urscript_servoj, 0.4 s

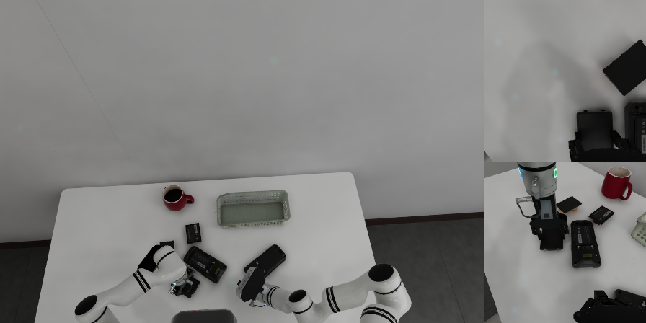R joints 50 87 7 111 8 -41 -112, 269 -19 81, 32 47 -82, 83 -56 0, 0. L joints -39 -100 -51 -83 -49 85 73, 287 176 22, 0 0 -100, 84 -55 0, 59. Camera 71 -19 1275, 49 -1 -87, -3 -100 0
servoj([0.8709, 1.5214, 0.1292, 1.9364, 0.1479, -0.7184, -1.9547]) # right
rq_move(255) # right
servoj([-0.6812, -1.7372, -0.8823, -1.4399, -0.8524, 1.4837, 1.2675]) # left
rq_move(11) # left

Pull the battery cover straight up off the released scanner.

servoj([0.8393, 1.4779, 0.1247, 1.9941, 0.1141, -0.7282, -1.9546]) # right
servoj([-0.6752, -1.7420, -0.8740, -1.4316, -0.8457, 1.4743, 1.2724]) # left
rq_move(63) # left
